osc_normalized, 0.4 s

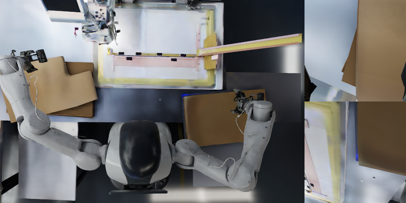R 280 -540 201, 25 13 -96, -96 -10 -26, 121. L 493 615 152, 29 2 -96, -93 -24 -29, 90. Camera 268 -19 1421, 0 -4 -100, 1 -100 4

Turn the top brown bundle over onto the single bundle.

[-0.002, -0.001, -0.002, 0.000, 0.000, 0.000, -1.00, 0.025, 0.195, -0.273, -0.008, 0.005, -0.029, 0.40]
